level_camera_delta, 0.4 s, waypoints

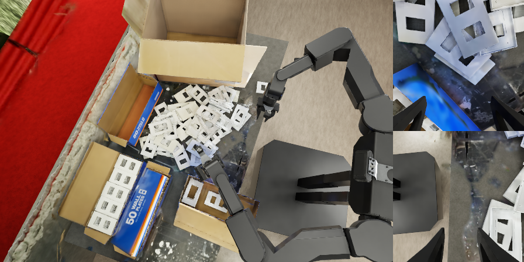R 308 1128 364, -19 82 -54, -94 1 34, 36. L 43 1139 130, -9 99 15, 85 0 53, 76. Camera 1263, -1 97 26, 100 1 0

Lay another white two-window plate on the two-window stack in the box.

R500500500500500500499 L484505548494467499513
